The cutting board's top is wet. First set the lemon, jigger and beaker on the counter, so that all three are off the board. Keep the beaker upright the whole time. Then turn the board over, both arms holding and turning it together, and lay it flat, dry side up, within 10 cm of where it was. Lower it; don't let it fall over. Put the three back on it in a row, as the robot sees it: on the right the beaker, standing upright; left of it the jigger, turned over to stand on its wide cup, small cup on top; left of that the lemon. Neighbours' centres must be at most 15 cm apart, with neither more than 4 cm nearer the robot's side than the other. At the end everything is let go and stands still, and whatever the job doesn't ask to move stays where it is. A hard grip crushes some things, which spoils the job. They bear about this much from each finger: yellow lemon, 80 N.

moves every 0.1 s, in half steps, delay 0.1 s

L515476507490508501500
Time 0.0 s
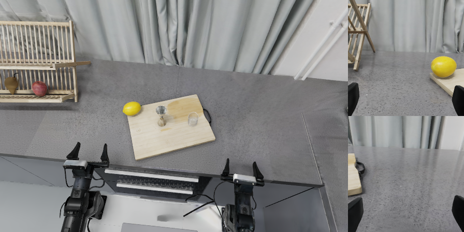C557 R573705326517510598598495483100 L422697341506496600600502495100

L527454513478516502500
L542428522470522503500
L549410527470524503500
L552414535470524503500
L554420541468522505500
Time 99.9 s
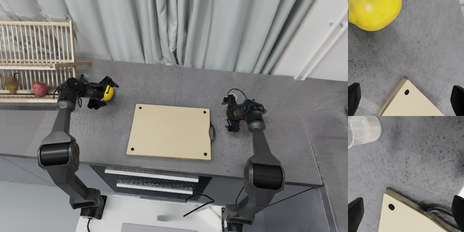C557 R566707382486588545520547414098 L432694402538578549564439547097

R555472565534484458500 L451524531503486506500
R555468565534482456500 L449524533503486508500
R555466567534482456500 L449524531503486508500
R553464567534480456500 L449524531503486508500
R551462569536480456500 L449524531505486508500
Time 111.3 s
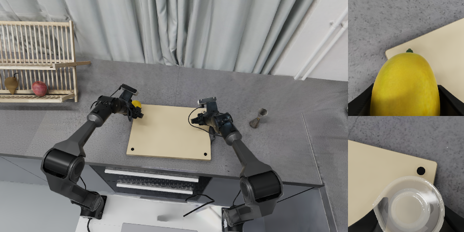C557 R539708378489580559598499521044 L462706388525584548586504449058

R437524458502484500500 L563526451502508500500
R440526462504486502500 L566532453502508498500
R451526471502488502500 L555532462502506498500
R470540479498494500500 L533544473498504502500
R486554485 L516558480496504504500
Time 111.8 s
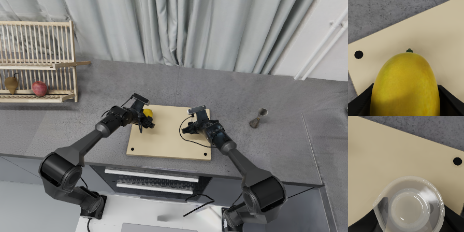C557 R528710371482578560596499529044 L474709378530582548584501446058

R495556490494500499500 L505560487495504507500
R497554492494498499500 L499558492495504509500
R495546494494498497500 L500550496495504509500
R497544494492500497500 L500548496495504509500
R498536496492500497500 L500542496495504509500
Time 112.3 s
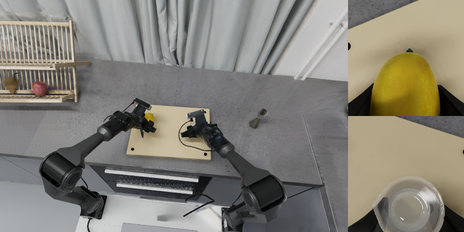C557 R528715370482578560596500529044 L474714377530583547584501446058

R497536494492500497500 L500538496495504509500
R497536494492498497531 L500534498495504509531
R497536494492498497531 L500534498495504509531
R499536494491500495519 L500534498495504509520
R499534494492500497500 L498530496497504508505
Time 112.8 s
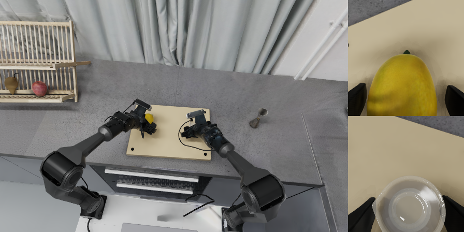C557 R528716370482578560596500529073 L475715377530583547584501445086

R499526494494500497500 L498522496497504506500
R500514496 L498514496
R498508496 L498508496
R506498479494500497500 L488494481494500503500
R516490462489502495500 L480482464488498505500
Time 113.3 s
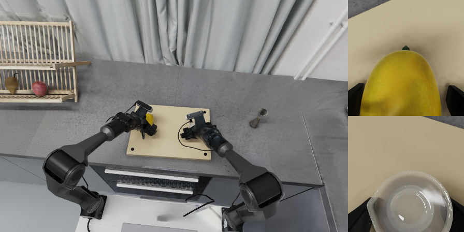C557 R528718370483579558596500528073 L474718377528585545583502444086

R519456450494500497513 L475446454492498501508
R518420444502500500513 L473412452500498496508
R515392444511498505520 L475388454507498491511
R514384442513498507514 L475378454509498489508
R510420461509498505507 L483416468505498491505
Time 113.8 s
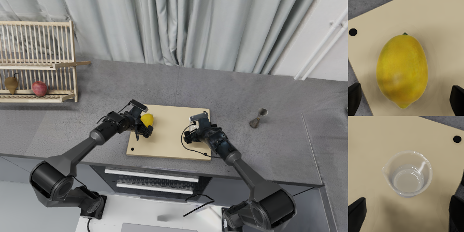C557 R532704359483579559596499529099 L469702368529584546583502444097

R504456480 L490458481
R499484494 L497486492
R498490498 L498494496
R498490500 L500494496
R498490500 L500494498
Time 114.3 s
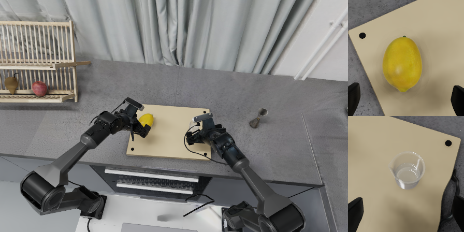C557 R532700357482578560596500529099 L468698366530583547583502444097

R498490502 L498494498
R498494502 L498494500
L500496500
hold
hold
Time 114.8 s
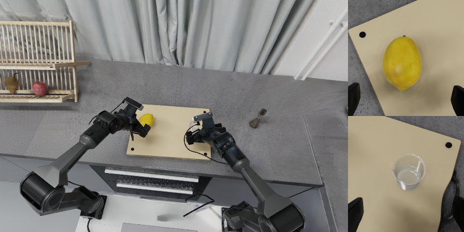C557 R532699357481577561596500529099 L468697366531583547583500445097

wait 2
R530496501498510500500 L471502495498492500500
R560492502496520500500 L441506490498484498500
R575490505494524503500 L426510485498480498500
R581484506496524502500 L420510480500478496500
R581480508498524502500 L419504478503478492500
